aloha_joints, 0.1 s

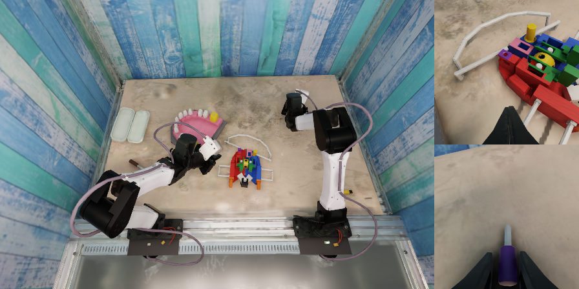R joints 8 130 73 24 27 18, 564 -306 13, 79 -35 -50, -42 -91 -1, 22. L joints -31 76 26 12 25 18, 256 69 85, 40 -73 -55, -87 -48 1, 0. Camera -176 59 924, 50 1 -86, -1 -100 -2
[-0.544, 1.320, 0.460, 0.203, 0.444, 0.309, 0.00, 0.141, 2.277, 1.267, 0.417, 0.472, 0.317, 0.24]

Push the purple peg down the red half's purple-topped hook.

[-0.544, 1.320, 0.460, 0.203, 0.444, 0.309, 0.00, 0.141, 2.277, 1.267, 0.417, 0.472, 0.317, 0.05]
